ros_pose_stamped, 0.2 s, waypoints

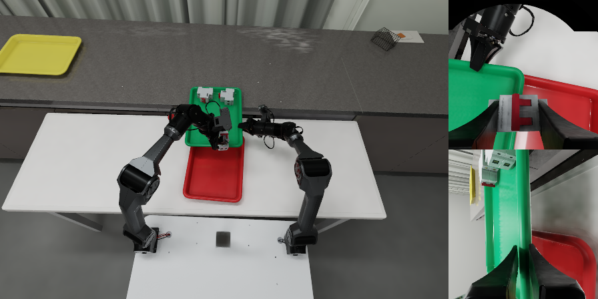R 470 -84 119, 38 81 -44, 0 -47 -88, 11. L 355 -1 212, 18 -54 -82, -98 -15 -12, 43. Camera -140 9 1001, 48 -1 -87, 1 -100 2
right_pose: {position: {x: 0.4703, y: -0.0841, z: 0.1189}, orientation: {x: -0.842, y: 0.101, z: -0.167, w: 0.502}}
right_gripper: {position: 0.0106}
left_pose: {position: {x: 0.3552, y: -0.0011, z: 0.2123}, orientation: {x: 0.714, y: -0.634, z: 0.258, w: 0.147}}
left_gripper: {position: 0.0434}

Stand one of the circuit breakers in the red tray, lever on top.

right_pose: {position: {x: 0.4708, y: -0.0864, z: 0.1185}, orientation: {x: -0.843, y: 0.103, z: -0.168, w: 0.502}}
right_gripper: {position: 0.0000}
left_pose: {position: {x: 0.3429, y: -0.0110, z: 0.2133}, orientation: {x: 0.711, y: -0.631, z: 0.253, w: 0.178}}
left_gripper: {position: 0.0000}
